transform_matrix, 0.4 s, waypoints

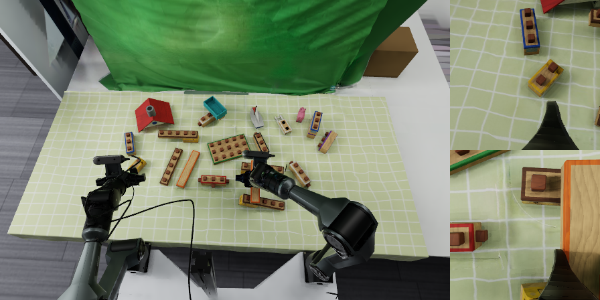R 260 -93 79, 28 0 -96, 0 -100 0, 31. L 238 336 157, 66 10 -74, 16 -99 1, 45. Camera -83 -6 977, 45 3 -89, 5 -100 0
right matrix: 0.959 0.000 0.282 0.260 0.000 -1.000 0.000 -0.093 0.282 0.000 -0.959 0.079; gripper: 0.031
left matrix: 0.730 0.162 0.664 0.238 0.126 -0.987 0.103 0.336 0.672 0.009 -0.741 0.157; gripper: 0.045

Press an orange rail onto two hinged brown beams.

right matrix: 0.962 -0.001 0.273 0.258 -0.004 -1.000 0.009 -0.093 0.273 -0.010 -0.962 0.080; gripper: 0.000
left matrix: 0.730 0.162 0.664 0.238 0.126 -0.987 0.103 0.336 0.671 0.009 -0.741 0.157; gripper: 0.046
